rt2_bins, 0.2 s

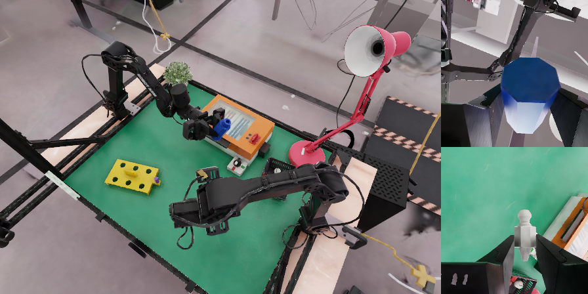R -160 -155 208, 35 43 -83, 58 60 55, 19. L 31 -64 247, -17 -98 14, 93 -20 -31, 38. Camera -389 -344 914, 46 31 -83, 55 -83 0

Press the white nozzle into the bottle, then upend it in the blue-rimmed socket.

0 143 131 140 123 111 140 255 128 128 128 128 128 128 255
